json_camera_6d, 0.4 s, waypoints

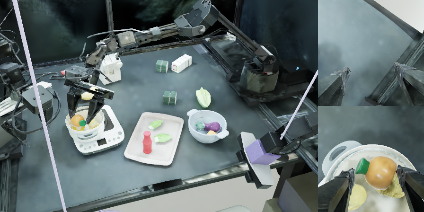R -236 37 982, -30 95 -5, -91 -28 31, 46. L -294 72 784, 20 86 48, -59 49 -64, 48. Camera 744, 0 -78 -62
{"right": {"position": [-0.236, 0.037, 0.982], "rotation": [-0.281, -0.136, -0.950, -0.910, -0.277, 0.308], "gripper": 0.046}, "left": {"position": [-0.294, 0.072, 0.784], "rotation": [0.782, 0.158, -0.603, -0.592, 0.492, -0.639], "gripper": 0.048}}

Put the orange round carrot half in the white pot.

{"right": {"position": [-0.231, 0.050, 0.985], "rotation": [-0.293, -0.131, -0.947, -0.914, -0.252, 0.317], "gripper": 0.002}, "left": {"position": [-0.294, 0.072, 0.784], "rotation": [0.782, 0.158, -0.603, -0.592, 0.493, -0.638], "gripper": 0.048}}
